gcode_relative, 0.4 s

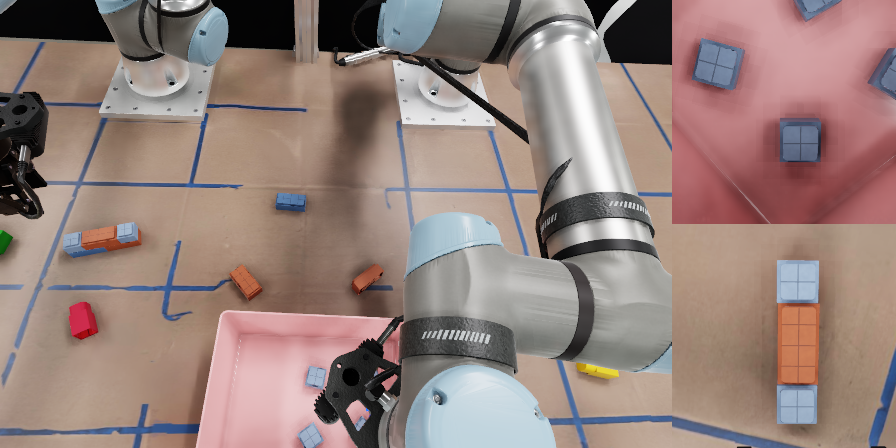R 468 -420 181, 0 0 -100, 97 24 0, 50. L 814 118 164, 0 1 -100, -74 67 1, 50. Camera 812 19 714, -49 6 -87, 2 100 6

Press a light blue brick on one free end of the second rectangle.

T2 G91 G1 X2.1 Y-0.3 Z-43.1
